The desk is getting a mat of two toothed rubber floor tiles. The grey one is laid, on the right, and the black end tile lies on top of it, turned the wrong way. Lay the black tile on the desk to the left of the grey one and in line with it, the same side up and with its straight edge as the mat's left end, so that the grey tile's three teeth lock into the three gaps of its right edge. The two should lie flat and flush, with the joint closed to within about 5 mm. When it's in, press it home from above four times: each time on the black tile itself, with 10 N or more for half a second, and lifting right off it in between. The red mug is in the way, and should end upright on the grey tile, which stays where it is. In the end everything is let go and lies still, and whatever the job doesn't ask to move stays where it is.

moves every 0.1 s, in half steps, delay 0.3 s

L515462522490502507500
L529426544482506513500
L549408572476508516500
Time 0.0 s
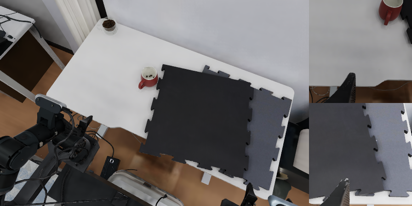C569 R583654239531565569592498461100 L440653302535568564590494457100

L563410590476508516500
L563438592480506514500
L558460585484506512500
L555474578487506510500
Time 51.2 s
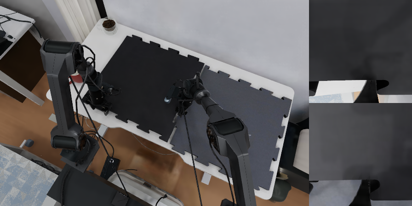C569 R538730330495600497545505589065 L437735330496595470588489454066

R510510473488502497490 L507502506501502502490
R509508476488502499490 L504502500498502501490
R506506480490502498490 L504502494496502502490
R505506482493502499490 L502502490
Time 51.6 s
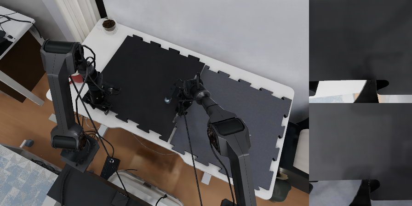C569 R538730330495600497545504589065 L437735330496595471588489454066

R505506482493502499490 L503502492
R505506482491502500490 L504502494
R505506482491502500490 L503502492
R505506482491502500490 L503502492
R505506482491502500490 L503502492
R505506482491502500490 L503502492
R505506482493502499490 L503502492
R503506483493502499490 L501502493
R503506483493502499490 L502502495
R501504484493502499490 L499502494
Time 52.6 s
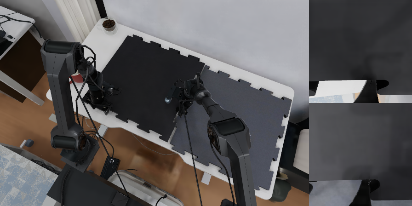C569 R538730330495600498545504589065 L437735330496595470588489454066

R501504484493502499490 L500502496
R500504487493502499490 L500502496
R501504488495502498490 L500502496
R501504488495502498490 L500502496
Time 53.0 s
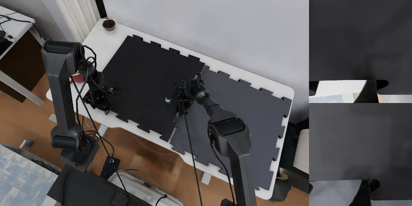C569 R538730330495600498545504589065 L437735330496595471588490454066

R501504488 L500502496
R501504488 L500502496
R501504488 L500502496
R500502491
R500502491
R500504491
R500502491
R500502491
R501504493
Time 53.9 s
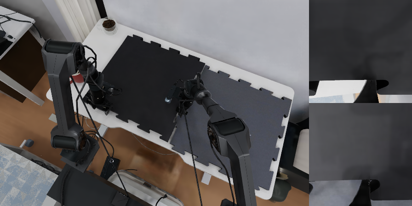C569 R538730330495600498545504589065 L437735330496595471588490454066

R501504493
R501502493
R501504493
R501504493
R501502493
R499502494
R499502494
R501502493
R502502495
R502502495
R502502495
R502502495
R502502495
R502502495
R498500501501500502490 L497498488494500501490
R495498504 L495498476490500502490
R494496505504500503490 L494498468487500502490
R493496508 L491496462486500502490
R490496507 L490496460487498502490
R490496507504498503490 L489496459487498502490
R487496506 L488496455487496502490
R486496507504496503490 L488496451486496502490
R485496505504494503490 L486496447486494502490
R483496506504492503490 L484494443484492503490
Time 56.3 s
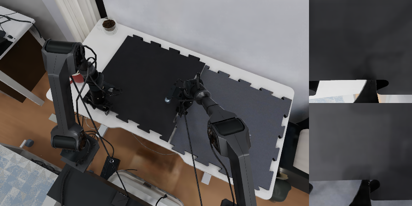C569 R538730330496600498545504589065 L437735330496596471588490453066

R481496507504492503490 L482494440484492503490
R480496505504492503490 L483494435482492504490
R478496506504490503490 L482492433480490505490
R478496506504490505490 L480492430480490505490
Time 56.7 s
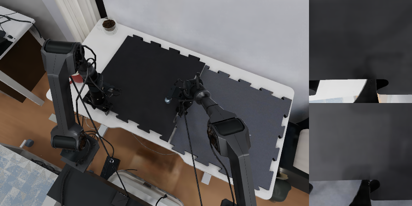C569 R538730330496600498545504589065 L437735330497596474588490453066

R478496506504490505490 L480492430478490506490
R479496508504490505490 L480492430476488505490
R480498505504488503490 L481494436478488506490
R481498502502488504490 L482494442480490505490
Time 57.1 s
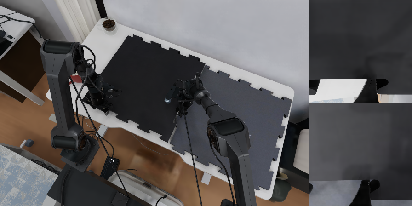C569 R538730330497600497545504589065 L437735330497597476588491453066

R483500501502488504490 L483494446482488504490
R484500499501488502490 L484496452484488503490
R486502498499488503490 L487496458486488504490
R487502495498488501490 L486496462486488504490
R487502495499488503490 L486496462486488504490
R487502495499488503490 L486496460486488504490
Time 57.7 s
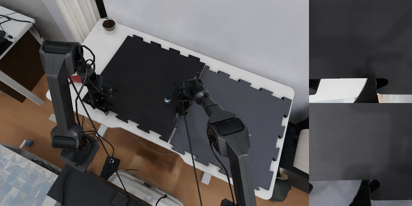C569 R538730330497600497545504589065 L437735330497597477587491452066

R488502497499488503490 L486496460486488504490
R487502495499488503490 L486496460486488504490
R488502497499488503490 L486496460486488504490
R487502495499488503490 L486496460486488504490
R489502496499488503490 L486498462486488504490
R489502496501488502490 L489498463486490504490
R490502498500490500490 L491498462486490504490
R490502498500490500490 L492498464486490504490
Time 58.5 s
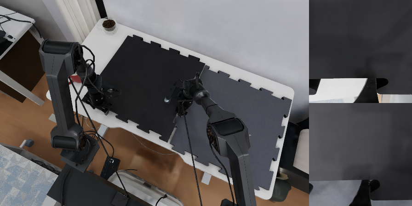C569 R538730329497600497545504589065 L437735330497597477587491452066

R492502497500490500490 L492498464488490503490
R495502498500490500490 L492498464488490503490
R495502498500490500490 L492498464486490504490
R496502500500492500490 L492498464486490504490
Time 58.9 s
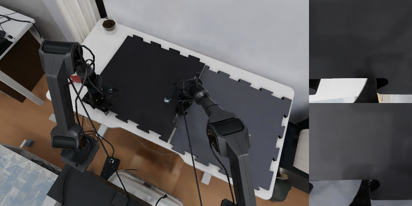C569 R538730329496600497545505589065 L437735330497597477587491452066

R496502500500492500490 L492498464486490504490
R496500500500492500490 L492498464486490504490
R496500500502492499490 L493498466486490504490
R496500500502492499490 L492498464486490504490
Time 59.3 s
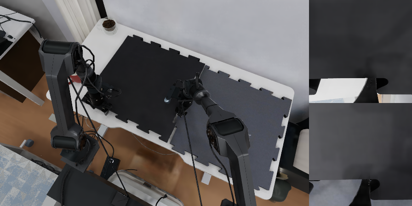C569 R538730329496600496545505589065 L437735330497597477587491452066

R496500500502492499490 L493498466486490504490
R496500500502492499490 L493498466488490503490
R496500500502494499490 L493498466488490503490
R498500501502494499490 L493498466488490503490
R496500502503494501490 L494498468487490502490
L494498468487490502490
L494498468488490503490
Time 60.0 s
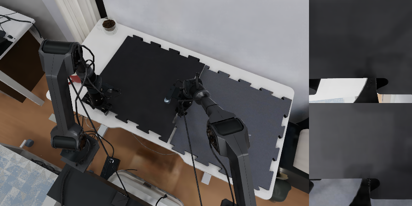C569 R537730329496600496545506589065 L437735330497597477587491452066

L494498468486492504490
L494498469486490504490
L494498469488490503490
R500500504 L494498469488492503490
L495498471488492503490
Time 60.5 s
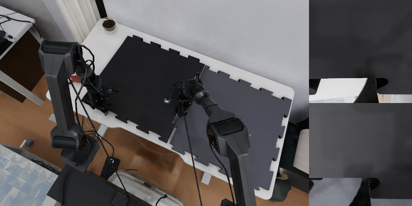C569 R537730329496600495544506590065 L436735330497597477587491452066

R500498504 L496498473488492503490
R500500504 L495498476490492502490
R498500505 L495498476490492502490
R498500505 L495498476490492502490
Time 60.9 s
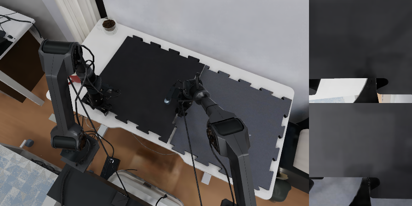C569 R537730328495600495543506590065 L436735330497597477587491452066

R498500505 L495498476490492502490
R498500505 L495498476490494502490
R498500505 L495498476490494502490
R498500505 L495498476490492502490
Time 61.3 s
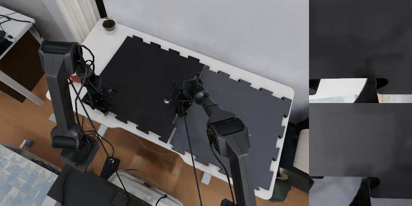C569 R537730328495600495542506590065 L436735330497597477587491452066

R498498505 L495498476490492502490
R500498504 L495498476490492502490
R498500505 L496498482492496502490
R498500505 L494496487494500501490
R497498508 L493496486492500502490
R495498509 L490496485490500502490
R496500511 L490496485490500502490
R494498512 L491496486490498502490
R494500512 L492498493494498501490
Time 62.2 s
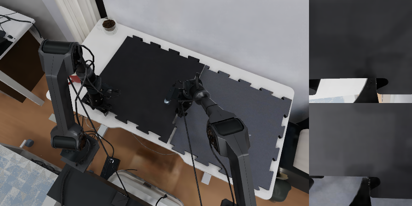C569 R537730328496600495542506591065 L436735329497597477587491452066

R494500512 L493498499
R494500512 L495498498496498502490
R497500512 L495498504498498501490
R497502512 L496500511502498499490
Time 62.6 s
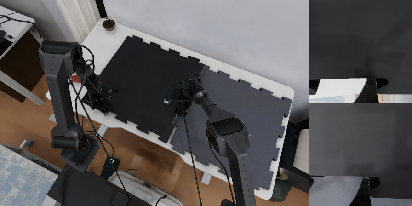C569 R537730328496600494542507591065 L436735330497597476587491452066

R497502512 L498500510
R497502512 L497500508
R497502512 L497500508
R497500512 L497500508
R497502512 L497500508
R497502512 L497500508
R497502512 L497500508
R497502512 L497500508
R495502513 L495500509
R497502512 L497500508
R497502512 L497500508
R495502513 L495500509
R495502513 L495500509
R497502512 L495500509
R497502512 L497500508
R494502512 L496500506
R495502513 L495500504
R494502512 L496500502
R494502512 L496500500501496502490
R494502512503500501490 L496500495
R494502512 L497500493502494499490
R494502512 L496500491502494499490
R494500512 L496500491500494500490
R493498512 L496498491498494501490
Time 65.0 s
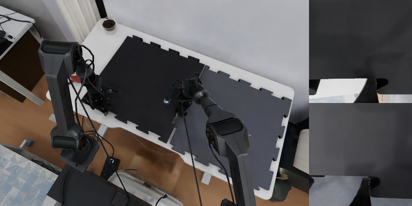C569 R537730328497600494541507591065 L436735329497597476587491452066

R493498512 L495498489498494501490
R493498512 L495498489498494501490
R493498512 L496498491498494501490
R493498512 L496498491498494501490
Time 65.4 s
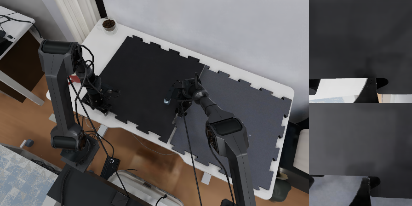C569 R537730328497600493541507591065 L436735329497597477587491452066

R493498512 L495498489498494501490
R493498512 L493498490498494501490
R493498512 L494498492498494501490
R493498512 L495498489498494501490
R493498512 L495496489498494501490
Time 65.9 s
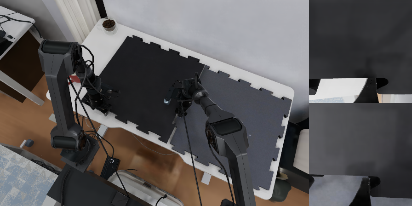C569 R537730328497600493541507591065 L436735329497597477587491452066

R493498512 L496496491498494501490
R493498512505500502490 L496496491
R493498512 L495498489496494502490
R493498512 L495496489496494502490
R493498512506500504490 L494496492
R491498513 L493496494
R492498515 L492496497
R492498515 L491496500
R492498515 L491496500496496502490
R490498516 L489498501
R492498515 L490498502
R492498515 L492498502
R492498515 L492498502
R492500515 L492498502
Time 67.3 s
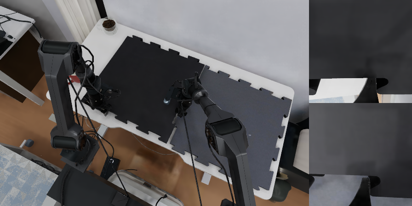C569 R537730328497600493541508591065 L436735330497597477587491452066

R492500515 L492498502
R492500515 L492498502
R492500515 L492498502
R492500515 L492498502
R492500515 L492498502
R492500515 L492498502
R492500515 L492498502
R492500517 L492498502
R492500515 L492498502
R492494520508500503490 L492498502
R491490522510500502490 L492498502
R487488528511500504490 L490498502498494501490
R486486535513500505490 L490498502498494501490
R486486535513500505490 L490498502498494501490
R488486535513500505490 L491498504498494501490
R491490528512500503490 L493498503
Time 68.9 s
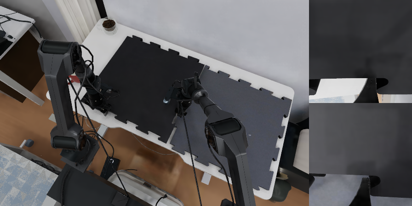C569 R537730328497600492541508591065 L436735330498597477587491452066

R493492523510500502490 L493498503
R494494520508500503490 L493498503
R496496515505500502490 L493498503
R498498510503500501490 L494498505
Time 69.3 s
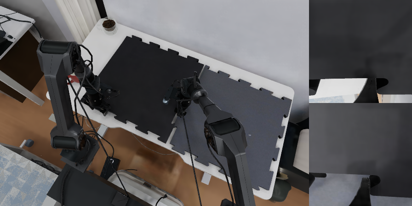C569 R536730328498600492541509591065 L435735330498597477587491452066

R501500506 L494498505
R499500507 L493498503
R498500510 L493498503
R499500507 L493498503
R499500507 L493498503
R499500507 L493498503
R499500507 L494498505
R499500507 L493498503
R499500507 L493498503
R499500507 L494498505
R499500507 L494498505
R499500507 L493498503
R499500507 L493498503
R499500507 L493498503
R501506493498502501490 L500496513504496503490
R504512480495502503490 L504492522506496504490
R504512480 L504492522508496503490
R507514481 L507498523508496503490
R509516482 L511502523509496500490
R512520483 L514508524511494499490
R513520485497500499490 L514512524513494498490
R511518490499500498490 L512512521511494499490
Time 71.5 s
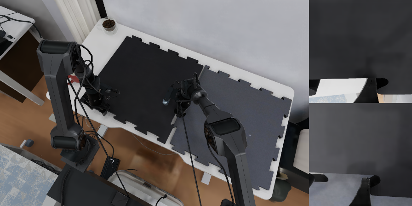C569 R536732328496600492541509591065 L434735330496597477587492452066

R509514496502500499490 L510510515509494500490
R509510496 L510506515509494500490
R508504503504502498490 L508502512506494499490
R508500507504502500490 L506500508504494500490
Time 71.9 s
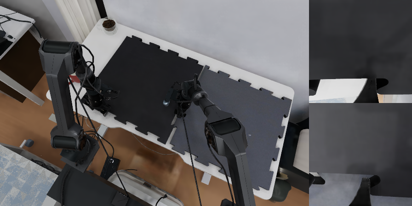C569 R536733328495600494541508591065 L435736329496597478587493452066

R507498510506502499490 L505500506
R508500507 L506500508
R509500505 L506500508
R507498506 L506500508
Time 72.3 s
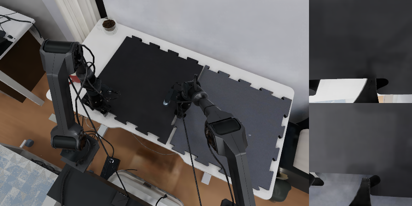C569 R536734328495600494540507591065 L435737329496597478587493452066

R507498506 L506500508
R507498506 L506500508
R507498506 L504498509
R507496506 L505498511
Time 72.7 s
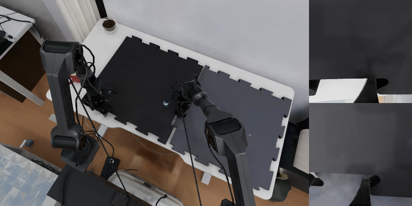C569 R536734328495600494540507591065 L435737329496598478588493452066

R506496508 L503498512
R505496506 L503498512
R505496506 L503498512
R505496506 L503500512
